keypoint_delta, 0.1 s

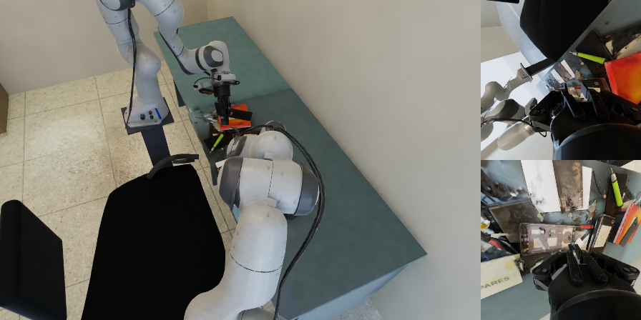R 89 1043 852, -8 91 41, -31 -41 86, 14. L -69 980 1000, 9 70 -71, 33 65 68, 39. Camera 1112, 0 78 63, 100 0 0

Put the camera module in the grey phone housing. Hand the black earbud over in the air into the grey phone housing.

R492508499511497504517511481 L486493515502497496501504503
